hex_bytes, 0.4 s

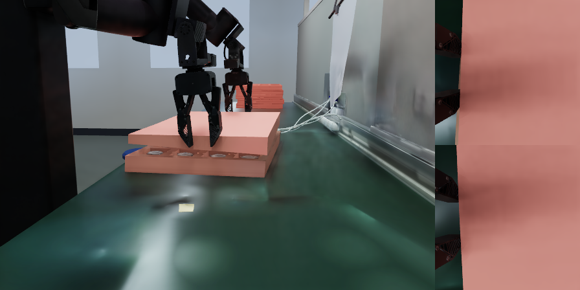R -37 152 856, 8 100 2, 97 -7 -23, 47. L 79 149 1376, 6 100 -4, -98 7 21, 47. Camera 239, 0 18 98, 100 0 0

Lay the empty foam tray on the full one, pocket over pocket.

8C07EB81B7F38038018C37408008107FE80F80F8BE
